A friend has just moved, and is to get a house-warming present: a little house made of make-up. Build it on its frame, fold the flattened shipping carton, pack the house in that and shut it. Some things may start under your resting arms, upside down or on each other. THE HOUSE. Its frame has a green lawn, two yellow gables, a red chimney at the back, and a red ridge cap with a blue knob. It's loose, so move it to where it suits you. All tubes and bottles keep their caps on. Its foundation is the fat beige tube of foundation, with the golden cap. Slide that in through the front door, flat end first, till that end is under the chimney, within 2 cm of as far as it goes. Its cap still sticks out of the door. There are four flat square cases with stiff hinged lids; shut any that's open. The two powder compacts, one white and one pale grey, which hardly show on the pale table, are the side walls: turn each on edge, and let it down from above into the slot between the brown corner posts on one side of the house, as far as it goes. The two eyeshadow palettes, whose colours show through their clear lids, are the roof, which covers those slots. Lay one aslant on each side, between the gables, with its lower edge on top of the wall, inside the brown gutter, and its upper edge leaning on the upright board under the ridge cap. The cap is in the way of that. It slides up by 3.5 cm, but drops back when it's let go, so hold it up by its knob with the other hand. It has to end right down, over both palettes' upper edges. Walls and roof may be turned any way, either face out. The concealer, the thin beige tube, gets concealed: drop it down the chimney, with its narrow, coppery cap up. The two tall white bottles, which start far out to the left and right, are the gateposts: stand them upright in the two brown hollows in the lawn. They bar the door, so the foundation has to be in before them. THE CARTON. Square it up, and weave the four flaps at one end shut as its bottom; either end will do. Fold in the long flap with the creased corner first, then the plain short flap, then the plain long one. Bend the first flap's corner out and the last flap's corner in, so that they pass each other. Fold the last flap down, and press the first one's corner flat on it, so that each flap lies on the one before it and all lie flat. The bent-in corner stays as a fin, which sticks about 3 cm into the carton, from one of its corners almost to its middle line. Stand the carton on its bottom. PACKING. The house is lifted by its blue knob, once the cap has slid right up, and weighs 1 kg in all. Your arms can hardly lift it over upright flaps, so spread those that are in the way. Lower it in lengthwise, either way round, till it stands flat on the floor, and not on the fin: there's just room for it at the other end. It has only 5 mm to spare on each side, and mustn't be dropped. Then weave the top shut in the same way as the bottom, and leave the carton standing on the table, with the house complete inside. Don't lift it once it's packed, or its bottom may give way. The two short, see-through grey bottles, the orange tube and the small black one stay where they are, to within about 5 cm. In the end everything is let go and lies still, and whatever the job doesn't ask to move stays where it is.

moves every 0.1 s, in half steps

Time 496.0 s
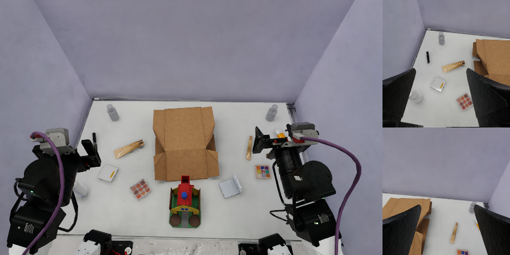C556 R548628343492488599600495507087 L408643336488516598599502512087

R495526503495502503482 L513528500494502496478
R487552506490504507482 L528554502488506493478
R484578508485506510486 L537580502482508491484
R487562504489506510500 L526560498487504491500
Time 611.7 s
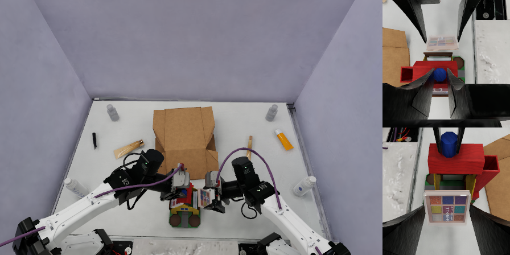C556 R500707314410543498499502600070 L487695314586552495495498400020

R483492524505506491490 L498478496
R486488525504508494490 L497478499
R490486525504508496490 L497478499
R492484524505508497490 L498478496
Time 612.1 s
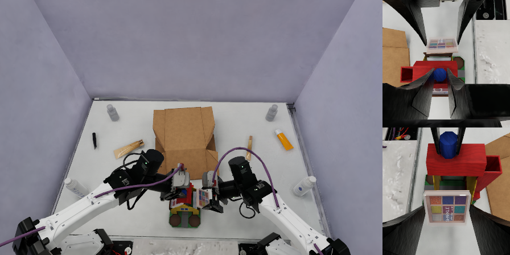C556 R499708314411546498499503600070 L487695314586552495495498400020

R494484523505508497490 L498478496
R493484521506506499490 L497478499
R493484521506506499490 L497478499
R493484521506506499490 L498478496
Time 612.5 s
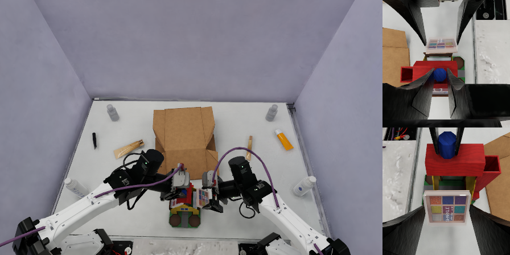C556 R499708314411546498499502600070 L487695314586552495495498400020

R493484521505506497490 L498478496
R494484519505506497490 L496478497
R494484519505506497490 L497478499
R494484519504506498490 L498478496
R494484519504506498490 L498478496
R495484521504506498490 L496478497
R495484521504506498490 L496478497
R495484521505506497490 L496478497
R494484519505506497490 L498478496
R494484519504506498490 L497478499
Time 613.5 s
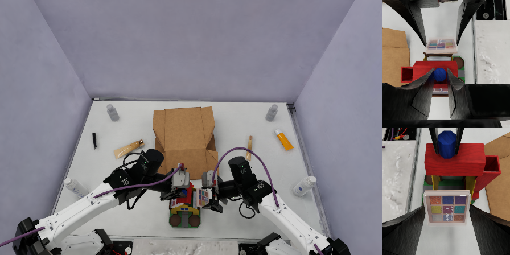C556 R499708314411546498500502600070 L487695314586552495495499400020

R495484521504506498490 L496482497
R494484519504506498490 L498486496
R494484519505506497490 L498486496
R494484519504506498490 L496486497
R495484521504506498490 L496486497
R495484521504506498490 L497486499
R494484519506506499490 L498486496
R494484519506506499490 L498486496
R495484521504506498490 L498486496
R494484519504506498490 L498486496
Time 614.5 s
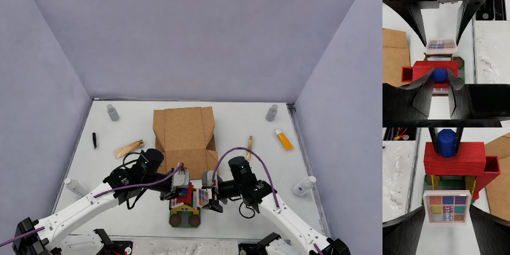C556 R499708314411546499500502600070 L487694314585552495495499400020

R495486518504506498490 L498486496
R495484518504506498490 L498488496
R494484519505506497490 L496492497
R494484519504506498490 L499494498
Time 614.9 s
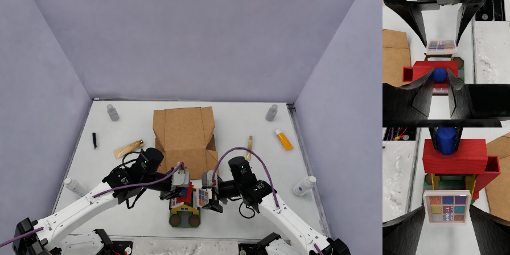C556 R499708314411546499500502600070 L487693314585552495495499400020

R494484519504506498490 L499496498
R494484519504506498490 L499496498
R494484519505506497490
R495484521505506497490
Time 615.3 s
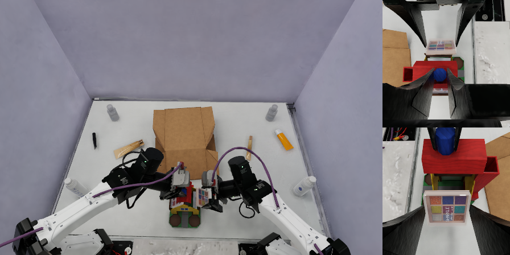C556 R498708315411546499500502600070 L487693314585552495495499400020

R495486518504504498490
R498492514
R497494513
R499494512
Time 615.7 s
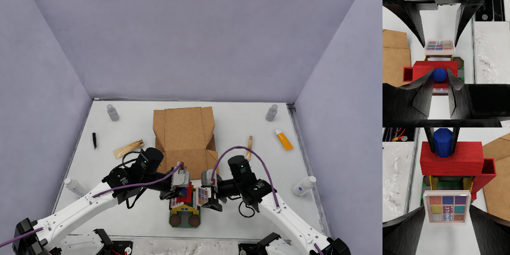C556 R498707315411546500500501600070 L487693314586552495495499400020

R499492512
R499492512
R499492512
R499492512
R499492512
R498494510
R501500506
R501504502
